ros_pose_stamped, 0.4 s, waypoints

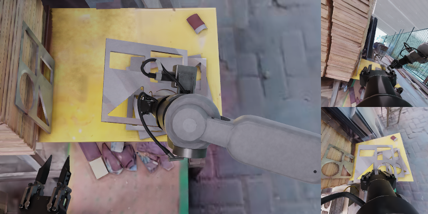R 498 -16 128, 45 27 -85, -1 -95 -31, 14. L 349 167 205, 96 -22 -16, -15 -92 37, 41. Camera 134 -30 1069, 35 -2 -94, -4 -100 0
right_pose: {position: {x: 0.4982, y: -0.0156, z: 0.1276}, orientation: {x: -0.960, y: 0.042, z: -0.229, w: 0.152}}
right_gripper: {position: 0.0137}
left_pose: {position: {x: 0.3488, y: 0.1675, z: 0.2048}, orientation: {x: 0.759, y: 0.059, z: 0.619, w: 0.195}}
left_gripper: {position: 0.0411}

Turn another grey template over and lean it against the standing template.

right_pose: {position: {x: 0.4898, y: 0.0487, z: 0.1940}, orientation: {x: -0.922, y: 0.136, z: -0.243, w: 0.270}}
right_gripper: {position: 0.0000}
left_pose: {position: {x: 0.3813, y: 0.1383, z: 0.2226}, orientation: {x: 0.717, y: 0.134, z: 0.619, w: 0.292}}
left_gripper: {position: 0.0399}
